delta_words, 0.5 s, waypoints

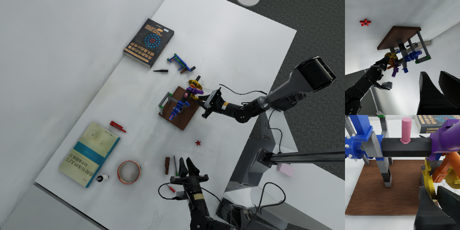R 127 796 287, -71 52 47, 55 -1 84, 20. L 47 698 0, -20 47 86, -93 -36 -2, 22. Camera 876, 0 97 26, 100 0 0

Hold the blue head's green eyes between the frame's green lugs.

R right 30 up 30 near 30 tipnear 5 cw 1 tipleft 3 close 1 L up 1 away 1 tipaway 0
